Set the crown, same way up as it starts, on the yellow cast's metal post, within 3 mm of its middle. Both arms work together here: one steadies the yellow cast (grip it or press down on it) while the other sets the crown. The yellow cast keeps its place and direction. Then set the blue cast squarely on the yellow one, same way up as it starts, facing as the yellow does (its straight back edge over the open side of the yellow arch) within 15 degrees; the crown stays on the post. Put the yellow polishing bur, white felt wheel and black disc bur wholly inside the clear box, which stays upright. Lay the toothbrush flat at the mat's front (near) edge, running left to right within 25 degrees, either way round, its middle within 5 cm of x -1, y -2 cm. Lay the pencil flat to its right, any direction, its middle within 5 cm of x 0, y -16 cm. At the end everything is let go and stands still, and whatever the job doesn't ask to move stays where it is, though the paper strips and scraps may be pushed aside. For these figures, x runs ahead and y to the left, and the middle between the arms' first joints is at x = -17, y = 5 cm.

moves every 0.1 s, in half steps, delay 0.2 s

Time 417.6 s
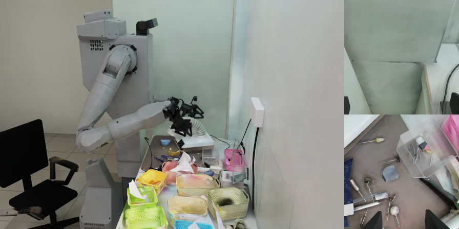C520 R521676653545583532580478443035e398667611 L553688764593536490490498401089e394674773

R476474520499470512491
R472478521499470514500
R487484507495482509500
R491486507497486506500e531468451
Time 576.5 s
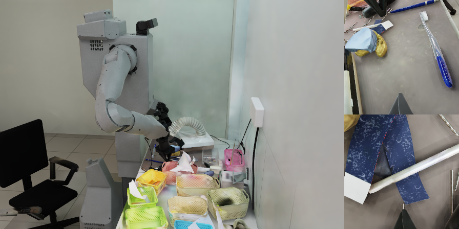C520 R494718654518597515566499425000e431619563 L485702720504542409409538514000e376663785

R496502500
hold
hold
hold
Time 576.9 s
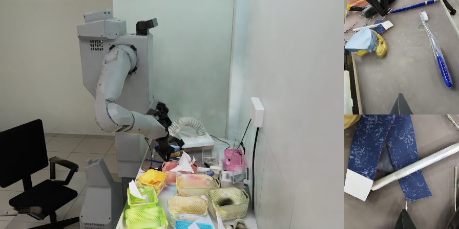C520 R493718654517597515567500425000e431619562 L485702720504542409409538514000e376663785

hold
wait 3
R500500500500502502514
R502500500500502502513
R502500498500500500512
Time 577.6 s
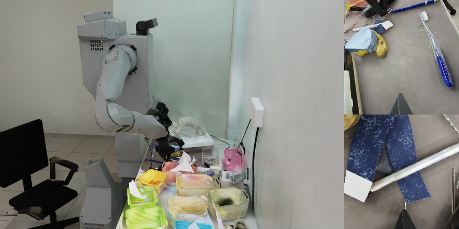C520 R493718654517597516566500425001e431619562 L485702720504542409409538514000e376663785

hold
hold
hold
hold
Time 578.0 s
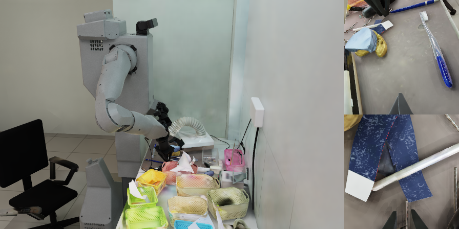C520 R493718654517597516566501425012e431619562 L485702720504542409409538514000e376663785

R500504496495500507500
R499508494489500511500
R504508496493500507500
R507504505
R502504502e516492498
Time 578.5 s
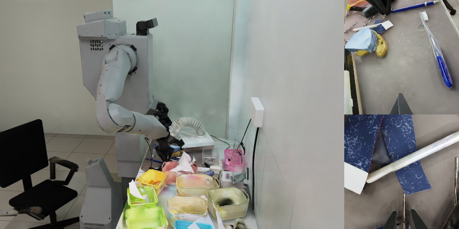C520 R492719652512599511566500425012e432620563 L485702720504542409409538514000e376663785

R500506498e518490496
R508502495
R510500495
R502502496
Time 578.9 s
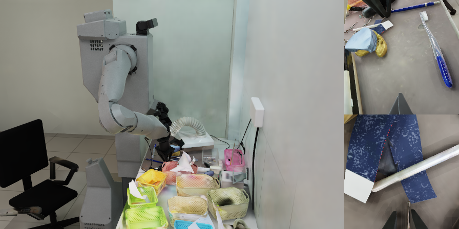C520 R492720654512599512567501426012e435620563 L485702720504542409409538514000e376663785

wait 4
R502502498
R502504498
R502504498500502500496
R502504498
R502504498
R504504496
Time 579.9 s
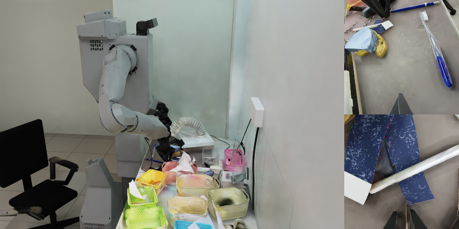C520 R492720654512599513566502425009e435620563 L485702720504542409409538514000e376663785

R504504496
R504504496
R504504496
R503504494
R503504494
R503504494
R504504496
R504504496498500498493
R503504494498500498493
R503504492
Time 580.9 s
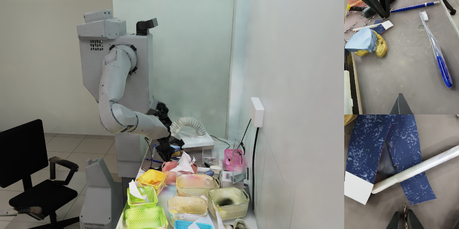C520 R492720654511598513566502425004e435620563 L485702720504542409409538514000e376663785

R503504494
R503504494
R505504493
R505504493
R505504493
R505504493
R505504493
R505504493
R503504494
R504504496
R505504493
R505504493
R504502496
R502500498
R504498496
R506498495
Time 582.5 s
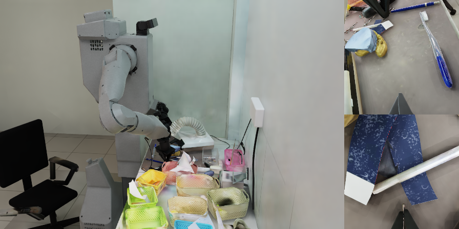C520 R492720654511598513566502425001e435620563 L485702720504542409409538514000e376663785

R507498493e516488496
R511498493e520486496
R521496488496508496500
R527496485493516495500
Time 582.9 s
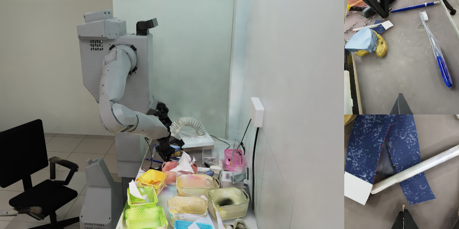C520 R492720654512598513566502425001e436620563 L485702720504542409409538514000e376663785

R514500495495518494500
R501502506498518496500
R493502509500510500500
R491502513e508500501
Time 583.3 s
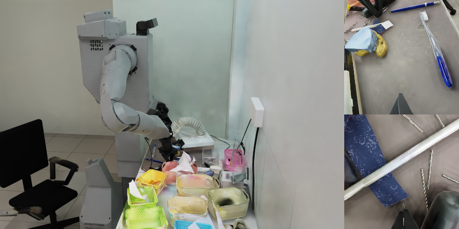C520 R497720649517598505557494418001e438619563 L485702720504542409409538514000e376663785

R493500513
R495498513
R497498508
R497498508
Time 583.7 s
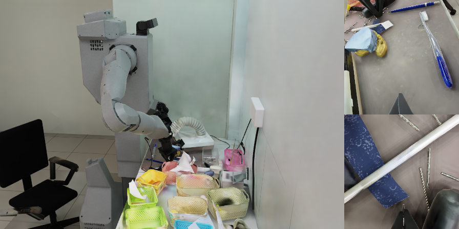C520 R497720650518598505554494416001e438619563 L485702720504542409409538514000e376663785

R495500507
R498500504
hold
hold
hold
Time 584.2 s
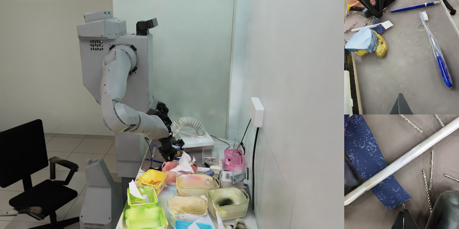C520 R497720650517598505554495416001e438619563 L485702720504542409409538514000e376663785

hold
R500500500500500500514
R498502500500500500506
R498502500500500500505
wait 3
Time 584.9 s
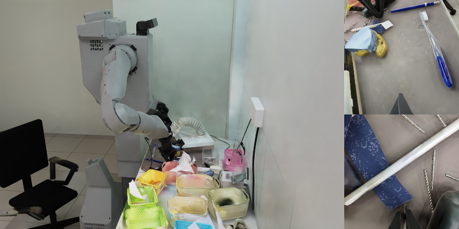C520 R497720651517598505554495416005e438619563 L485702720504542409409538514000e376663785

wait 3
R498486502
R498474502
R498466502
R502464496
R491450487503506494512e484452479
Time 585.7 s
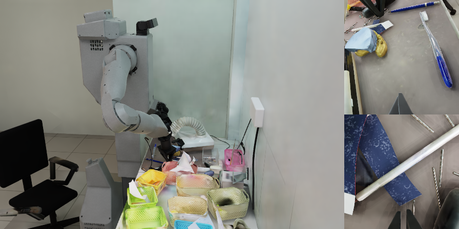C520 R495718653516598507555496416005e438618563 L485702720504542409409538514000e376663785

R480434484509510491512e465432473
R472430479509512491516
R471440475509512491510
R474460482507510493510
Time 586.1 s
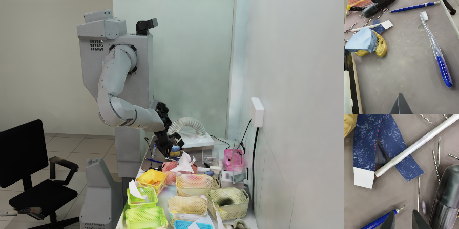C520 R492708652520597510552499414018e434611560 L485702720504542409409538514000e376663785

R481470486504506496506
R493484489
R502494496
R504498498
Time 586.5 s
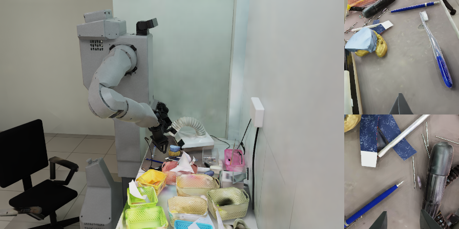C520 R487700649524596513546501411029e427601557 L485702720504542409409538514000e376663785

hold
R502498500
R502498498
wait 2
L500500500500500500515
L500500498500500500515
L500500500500500500513
hold
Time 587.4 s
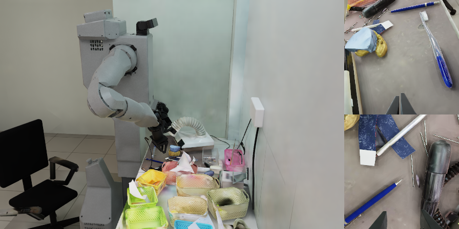C520 R487700649524596513546500411029e426600556 L485702720504542409409538514007e376663785

hold
hold
hold
L500500500500500500516
L500500500500498500516
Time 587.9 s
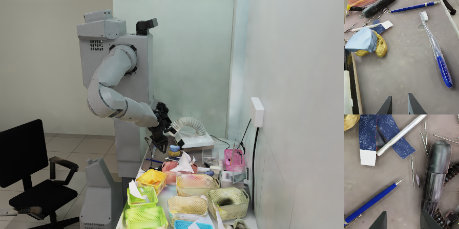C520 R487700649524596513546500411029e426600556 L485702720504542409409538514014e376663785

L500500500500500500509
hold
hold
hold
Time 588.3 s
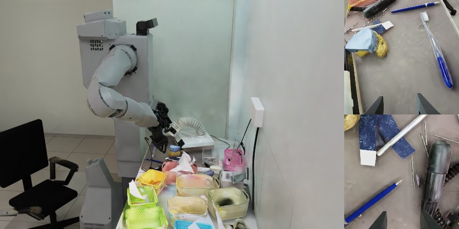C520 R487700649524596513546501411029e426600556 L485702720504542409409538514029e376663785

hold
hold
hold
hold
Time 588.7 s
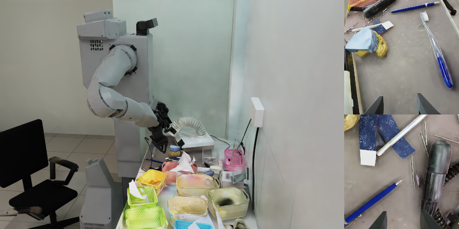C520 R487700649524596513546500411029e426600556 L485702720504542409409538514029e376663785

hold
hold
hold
hold
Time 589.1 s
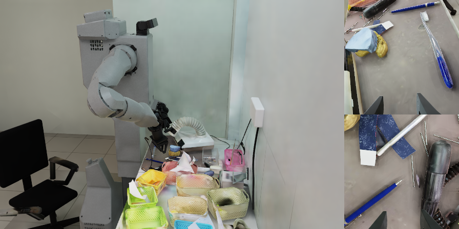C520 R487700649524596513546500411029e426600556 L485702720504542409409538514029e376663785

hold
hold
hold
hold
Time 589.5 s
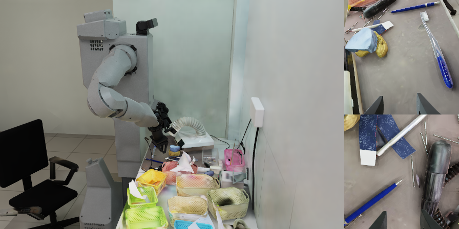C520 R487700649524596513546500411029e426600556 L485702720504542409409538514029e376663785

done
